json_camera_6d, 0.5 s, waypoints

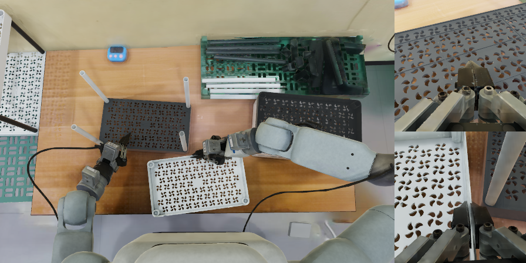R -14 82 1048, -75 23 62, -13 -97 20, 4. L -227 11 1070, 36 -68 64, 91 40 -8, 0. Camera 1104, 0 -22 -98
{"right": {"position": [-0.014, 0.082, 1.048], "rotation": [-0.645, -0.071, -0.761, -0.131, -0.971, 0.201], "gripper": 0.004}, "left": {"position": [-0.227, 0.011, 1.070], "rotation": [0.198, -0.610, -0.767, 0.913, 0.400, -0.083], "gripper": 0.000}}

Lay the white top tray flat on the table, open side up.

{"right": {"position": [-0.014, 0.091, 1.089], "rotation": [-0.645, -0.084, -0.760, -0.122, -0.970, 0.211], "gripper": 0.000}, "left": {"position": [-0.226, 0.011, 1.071], "rotation": [0.196, -0.610, -0.768, 0.913, 0.400, -0.085], "gripper": 0.000}}
